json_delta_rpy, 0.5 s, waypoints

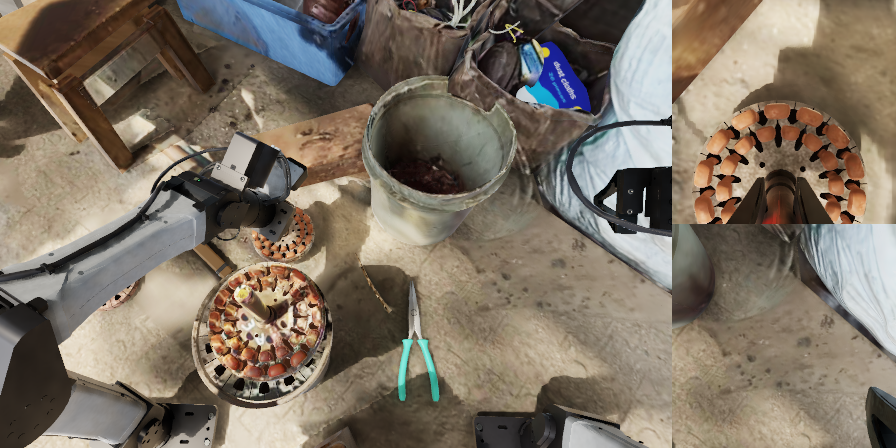R 278 -351 319, 48 -1 -88, 2 -100 2, 98. L 357 124 96, 37 -24 -90, -52 -85 1, 16. Camera 52 0 723, 42 3 -91, 4 -100 -2

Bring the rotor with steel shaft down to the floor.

{"left": {"position": {"x": -1.0, "y": -7.8, "z": -17.3}, "rotation": {"roll": -2.8, "pitch": -4.9, "yaw": -3.3}, "grip": 0.00}}
